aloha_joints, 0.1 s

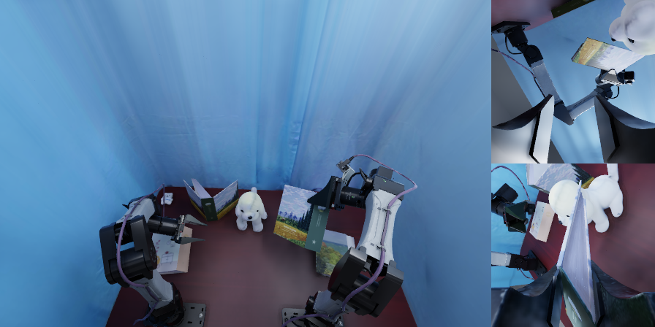R joints -28 89 88 -78 -66 -28, 300 -224 278, 50 77 -40, 38 -61 -70, 25. L joints 23 96 59 -84 58 -31, 222 158 166, 8 -88 -46, 93 -11 36, 45. Camera -115 -22 881, 69 4 -72, 5 -100 -1
[0.404, 1.671, 1.024, -1.459, 1.004, -0.539, 0.52, -0.492, 1.552, 1.544, -1.365, -1.151, -0.495, 0.29]

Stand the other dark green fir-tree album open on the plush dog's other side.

[0.374, 1.633, 1.014, -1.454, 1.014, -0.576, 0.53, -0.429, 1.432, 1.543, -1.381, -1.110, -0.532, 0.00]
